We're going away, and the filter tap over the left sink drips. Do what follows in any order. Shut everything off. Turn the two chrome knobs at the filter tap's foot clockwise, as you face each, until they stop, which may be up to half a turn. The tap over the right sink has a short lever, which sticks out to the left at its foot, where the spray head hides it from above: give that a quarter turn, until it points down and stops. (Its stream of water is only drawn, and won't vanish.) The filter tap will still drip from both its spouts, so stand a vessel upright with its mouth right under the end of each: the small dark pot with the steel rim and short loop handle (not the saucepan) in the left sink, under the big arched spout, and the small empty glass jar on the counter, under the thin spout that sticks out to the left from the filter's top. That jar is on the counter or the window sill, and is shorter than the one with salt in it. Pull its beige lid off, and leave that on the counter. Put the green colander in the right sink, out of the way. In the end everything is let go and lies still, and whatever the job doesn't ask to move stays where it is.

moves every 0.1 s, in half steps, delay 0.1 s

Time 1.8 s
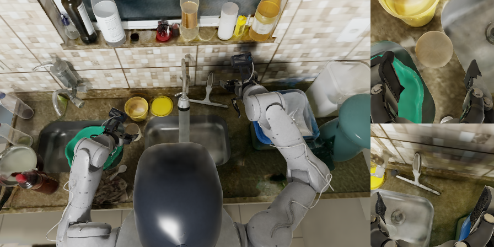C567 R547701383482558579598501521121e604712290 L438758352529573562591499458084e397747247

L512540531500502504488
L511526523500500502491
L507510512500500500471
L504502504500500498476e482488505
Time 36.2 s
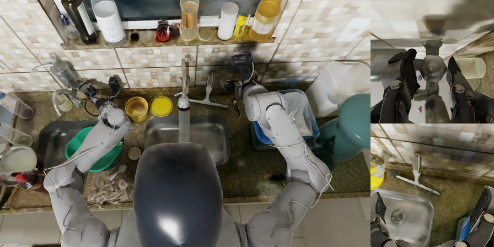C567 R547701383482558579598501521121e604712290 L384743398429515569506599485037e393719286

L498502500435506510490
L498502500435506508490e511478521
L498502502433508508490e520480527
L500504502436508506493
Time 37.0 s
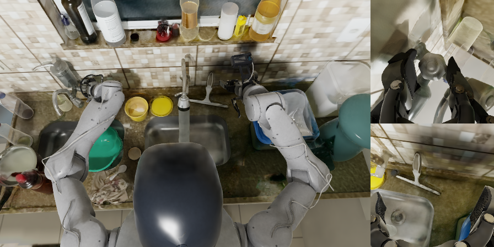C567 R547701383482558579598501521121e604712290 L383744397430557543490553416037e399706297

L502500502476504503490
L502498502484504503490
L502498502490504503490
hold
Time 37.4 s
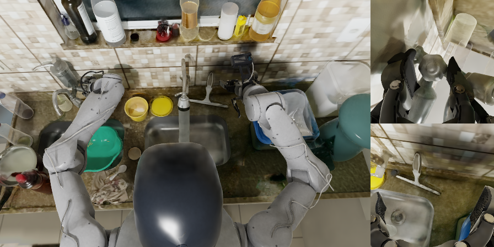C567 R547701383482558579598501521121e604712290 L383744397430561537489542410038e401698300

hold
hold
hold
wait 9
L504498500500500500520
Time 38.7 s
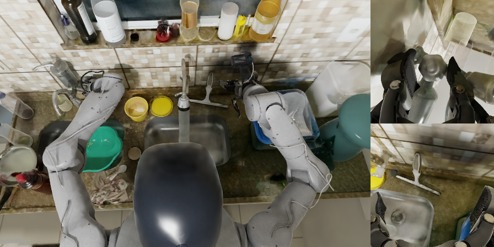C567 R547701383482558579598501521121e604712290 L383744397430561537488541410038e402696301

L504496500500500500520
L518486493500500500507
L533474486500500500495e492468500
L569464480507502484487e482456495
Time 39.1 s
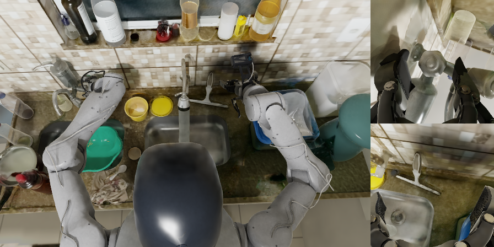C567 R547701383482558579598501521121e604712290 L387743396431562536489541409050e401694300

L587450477512502473491
L611460480517502451486
L621470487522500437491e467466480
L623476489524500431486e463474476
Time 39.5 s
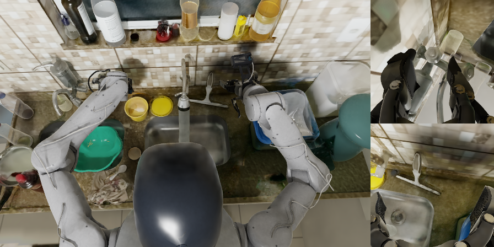C567 R547701383482558579598501521121e604712290 L408736392453577544505552415034e396688298

L621476489524500431490
L621482489522498429486
L621488489522498429491
L619492487520498429487
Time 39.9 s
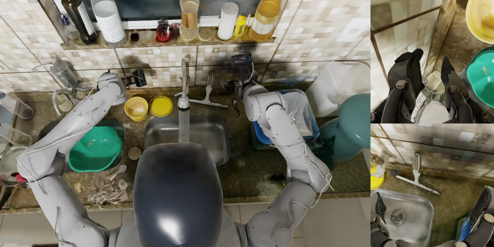C567 R547701383482558579598501521121e604712290 L434731391493581559535557425018e389688293

L619494485520500429491
L619494485518498427486
L619496483516496427490
L619498483508492428500
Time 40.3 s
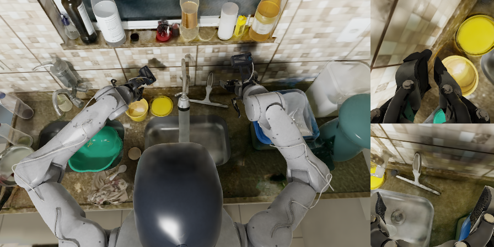C567 R547701383482558579598501521121e604712290 L455728390527567569560545434001e385696289

L621502481502490428500
L623512489502486430500e540598500
L619526493500482432500e558612499
L596554510496488458500
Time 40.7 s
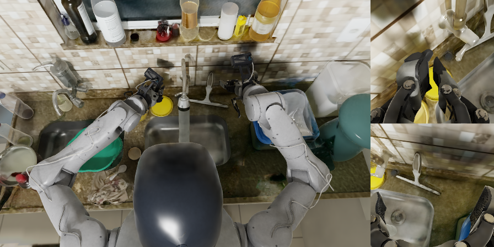C567 R547701383482558579598501521121e604712290 L479727389548543577581512443000e389710288

L571572526495496484500
L533558524
L514540505
L504538498
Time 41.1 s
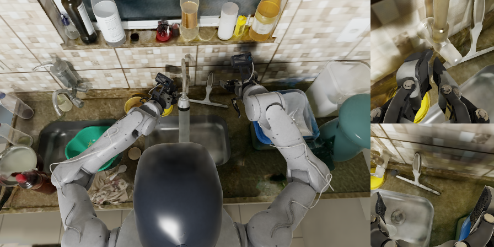C567 R547701383482558579598501521121e604712290 L490737393550537578584500446000e399721290

L506548496
L508556494
L510554497
L518550497
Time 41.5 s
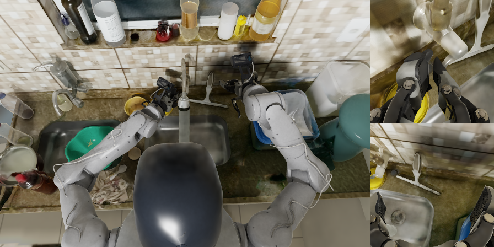C567 R547701383482558579598501521121e604712290 L491747393550537578584500446000e401724289

L524548497
L534538496e532526498
L538530496e534524500
L534516496
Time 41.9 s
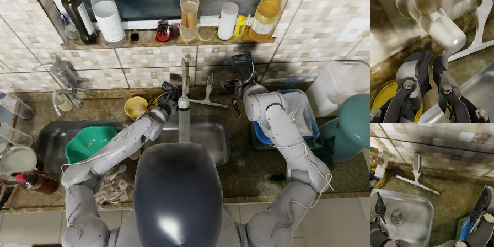C567 R547701383482558579598501521121e604712290 L497754393550537578584500446000e406727289

L526508498
L518504497
L514500499
L498496492
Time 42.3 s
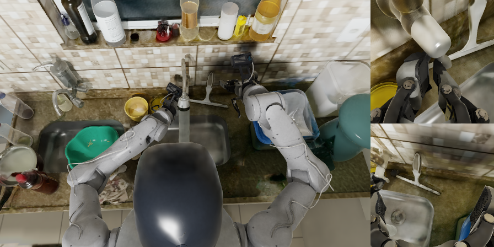C567 R547701383482558579598501521121e604712290 L500755393550538578584500446000e408729290

L487492483
L468490472
L452492467
L459494474
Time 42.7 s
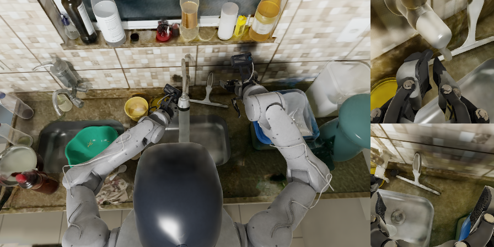C567 R547701383482558579598501521121e604712290 L494753389550537578584500446000e404728287

L473498480
L489500489
L496502496
L500502496
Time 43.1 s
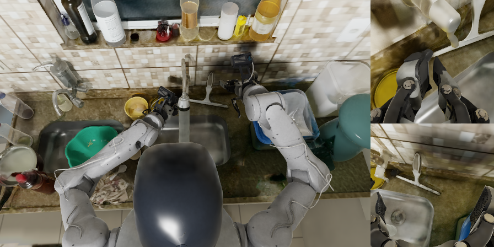C567 R547701383482558579598501521121e604712290 L491752387550537578584500446000e399728285

hold
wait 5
L483504487495500510514
L463508474491500520508
L431510452482502535511
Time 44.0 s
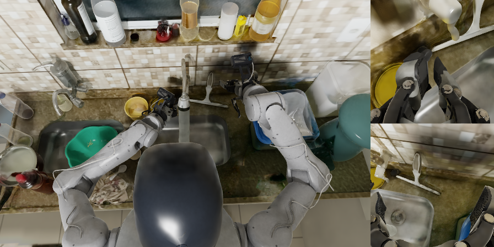C567 R547701383482558579598501521121e604712290 L487754384547544576584503446008e395725284

L408514435475502547505
L396510430475504545512
L398510428476506541508
L394514428474504535512e450466465
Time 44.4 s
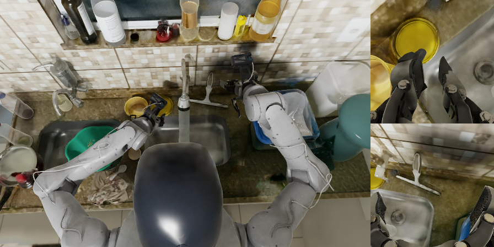C567 R547701383482558579598501521121e604712290 L467759369531571563579518442019e384716280

L396514426474504529508e454474459
L394518426473502524512
L394520424471500522508
L394518426469494518512
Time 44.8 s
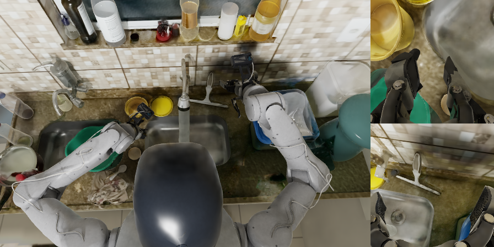C567 R547701383482558579598501521121e604712290 L446764352517587546574519436033e375709272

L394516428469490516508
L396520426467486514507
L398524424465482514500
L404540428465478512500
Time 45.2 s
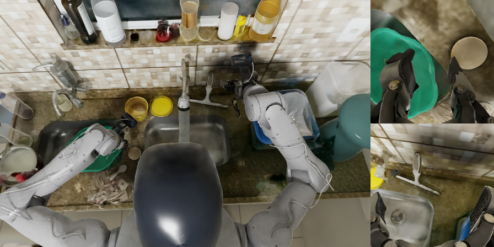C567 R547701383482558579598501521121e604712290 L428767338506596527578512439042e370704265

L410556431465476510500
L444560457478486507500
L479554483492494504500
L498532496
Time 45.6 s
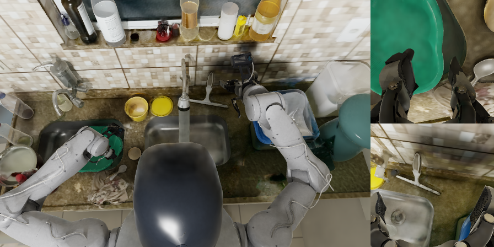C567 R547701383482558579598501521121e604712290 L413778328497600509585507447043e367702260

L502514498
hold
Le498492502
Le498490502
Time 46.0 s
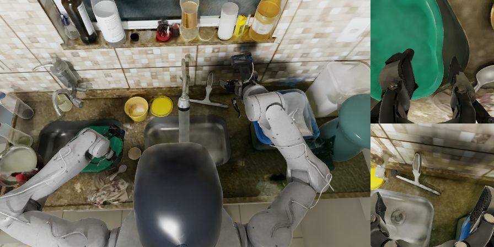C567 R547701383482558579598501521121e604712290 L413780327498600508585506447043e368703260

hold
hold
hold
hold
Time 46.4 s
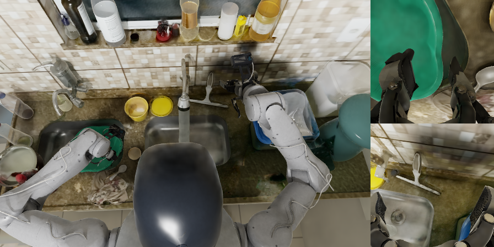C567 R547701383482558579598501521121e604712290 L413780327497600508585507447043e368702261

hold
hold
L498520496498500504500
L498540492495502510500
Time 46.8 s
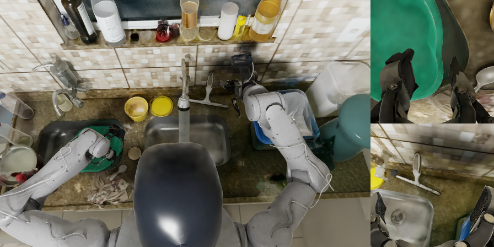C567 R547701383482558579598501521121e604712290 L413781328497600508585507447043e368703261

L500560492496502508500
L502568494
L498556496
L500542496
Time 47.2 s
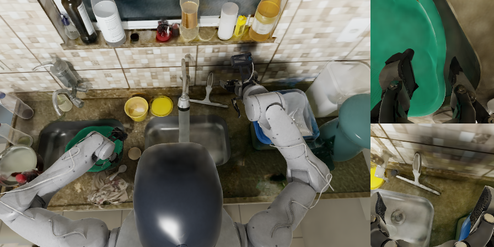C567 R547701383482558579598501521121e604712290 L412792327493599507584510447043e370706263

L502522498498502500460e503496510
L502510496498502500460e501490510
L500500502500502500469
L502502500500500500485
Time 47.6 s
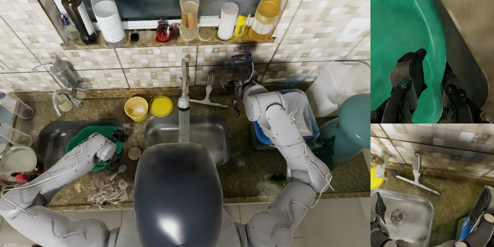C567 R547701383482558579598501521121e604712290 L412795327493600507584510446015e370706265

L502496494498500500486
L502486494498500500486
L502456494
L502430496
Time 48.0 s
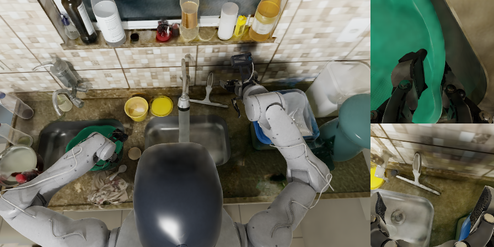C567 R547701383482558579598501521121e604712290 L412791327492600506584510446011e369704264

L504408502500502500489
L504398504502502500493
L502394504502500500495e490454495
L500392506504500500495e490454495
